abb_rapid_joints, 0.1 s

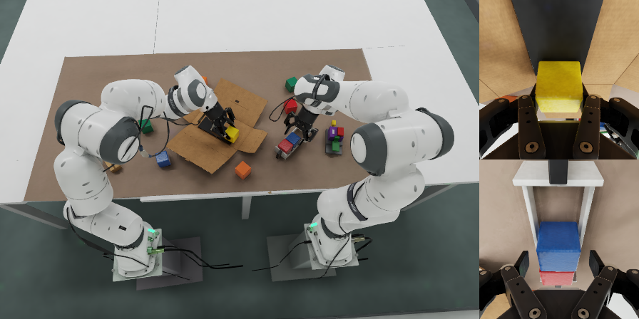R joints -6 -4 11 -142 26 117 35, 363 -278 43, -32 34 -88, -72 -70 0, 79. L joints -29 16 -9 -120 -45 125 -59, 401 -9 46, -35 -51 -78, 82 -57 0, 50. Camera -234 -6 1111, 43 -3 -90, -5 -100 1
T_ROB_R: MoveAbsJ [-6.5,-4.2,11.1,-142.5,26.1,116.6,35.3], vmax, fine, tool0;
T_ROB_R: g_MoveTo 78.7;
T_ROB_L: MoveAbsJ [-29.5,16.0,-8.9,-119.9,-45.3,125.2,-59.0], vmax, fine, tool0;
T_ROB_L: g_MoveTo 49.8;

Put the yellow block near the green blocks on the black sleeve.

T_ROB_R: g_MoveTo 74.2;
T_ROB_L: MoveAbsJ [-29.5,16.0,-8.9,-119.9,-45.3,125.1,-59.0], vmax, fine, tool0;
T_ROB_L: g_MoveTo 15.1;
